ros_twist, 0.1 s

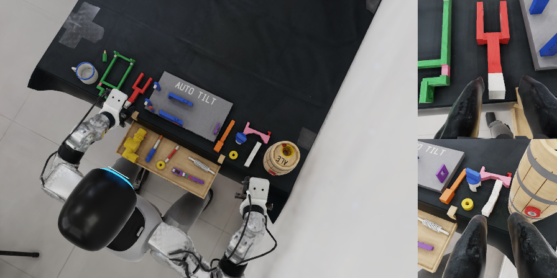R 240 -242 139, 72 30 -63, 38 -93 -1, 21. L 268 205 33, 70 -2 -71, -2 -100 1, 34. Camera 101 -177 1220, 16 9 -98, 49 -87 0

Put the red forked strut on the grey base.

right_twist: {linear: {x: 0.000, y: 0.000, z: 0.000}, angular: {x: 0.00, y: 0.00, z: 0.00}}
right_gripper: {position: 0.020}
left_twist: {linear: {x: 0.013, y: -0.003, z: -0.011}, angular: {x: 0.00, y: 0.00, z: 0.00}}
left_gripper: {position: 0.034}
